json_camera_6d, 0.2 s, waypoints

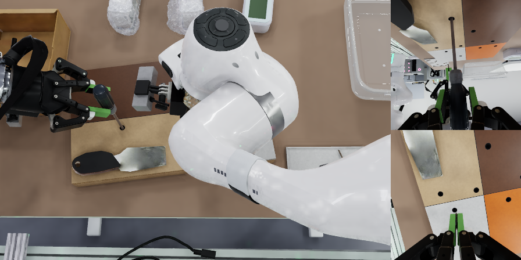R 2 -12 794, -9 33 94, 6 -94 33, 5. L -175 -54 742, 85 12 51, -8 -94 34, 40. Camera 856, -3 -34 -94
{"right": {"position": [0.002, -0.012, 0.794], "rotation": [-0.994, -0.090, -0.064, 0.064, -0.940, 0.335], "gripper": 0.005}, "left": {"position": [-0.175, -0.054, 0.742], "rotation": [-0.521, 0.327, 0.789, -0.076, -0.938, 0.339], "gripper": 0.040}}

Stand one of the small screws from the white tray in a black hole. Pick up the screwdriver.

{"right": {"position": [0.002, -0.012, 0.794], "rotation": [-0.994, -0.091, -0.064, 0.065, -0.940, 0.335], "gripper": 0.000}, "left": {"position": [-0.172, -0.057, 0.737], "rotation": [-0.691, 0.297, 0.659, -0.082, -0.938, 0.337], "gripper": 0.039}}
